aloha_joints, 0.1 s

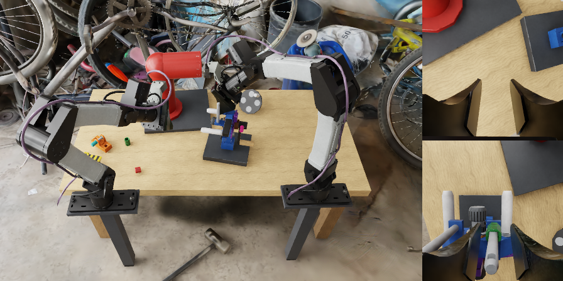R joints 37 96 71 -30 -26 -31, 290 -43 584, 15 66 -74, 97 -24 -1, 41. L joints -30 69 29 -1 7 -12, 257 147 536, 59 -49 -64, -45 -86 24, 39. Camera -578 26 1402, 66 -3 -75, -4 -100 0
[-0.531, 1.202, 0.511, -0.011, 0.128, -0.213, 0.45, 0.640, 1.673, 1.234, -0.525, -0.446, -0.542, 0.47]

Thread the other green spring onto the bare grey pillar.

[-0.512, 1.261, 0.624, -0.287, -0.130, -0.593, 0.46, 0.640, 1.673, 1.234, -0.525, -0.446, -0.542, 0.47]
